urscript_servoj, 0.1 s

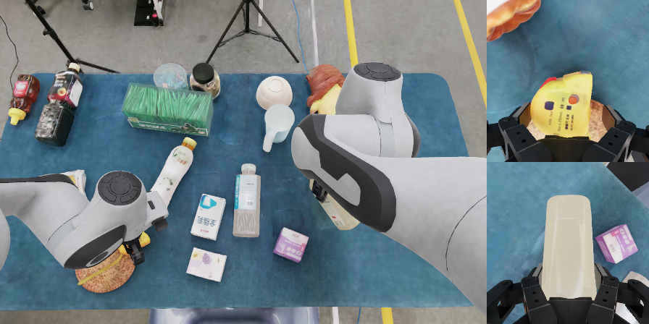R joints -11 8 13 -131 -3 122 95, 451 -231 147, -28 -3 -96, -69 70 18, 59. L joints 40 7 -40 -161 40 150 -29, 304 259 32, -17 25 -95, -81 -58 -1, 85. Camera 223 -39 846, 37 2 -93, 8 -100 1
servoj([-0.1853, 0.1314, 0.2346, -2.2927, -0.0546, 2.1376, 1.6511]) # right
rq_move(79) # right
servoj([0.6952, 0.1217, -0.6992, -2.8132, 0.7031, 2.6178, -0.5058]) # left
rq_move(0) # left

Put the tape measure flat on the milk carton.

rq_move(198) # right
servoj([0.6954, 0.1641, -0.6838, -2.7865, 0.7194, 2.6181, -0.5378]) # left
rq_move(120) # left
